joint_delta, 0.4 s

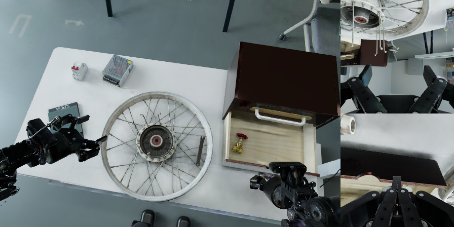R joints 104 -27 -79 115 -36 -30 -8, 310 -285 132, 42 8 -90, -19 98 0, 0. L joints -48 82 4 -118 103 14 -2, 344 257 245, 68 -51 -53, 59 81 -1, 87. Camera 155 -5 950, 36 7 -93, 18 -98 0

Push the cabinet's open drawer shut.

R376425481396370450546500 L500500500500500500500501
